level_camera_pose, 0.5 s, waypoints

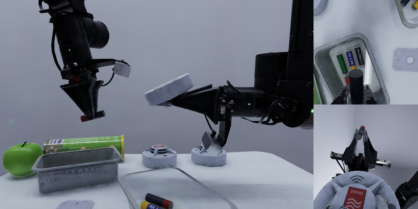R 39 8 390, -99 -3 12, -12 13 -98, 42. L -138 31 415, 22 97 4, 2 4 -100, 13. Camera 183, 0 4 100, 100 2 0
R510502347401497512488513402042 L466508354522597504502504400013

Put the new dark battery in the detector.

R510502347401497512488513402000 L488482346555583506502505400000
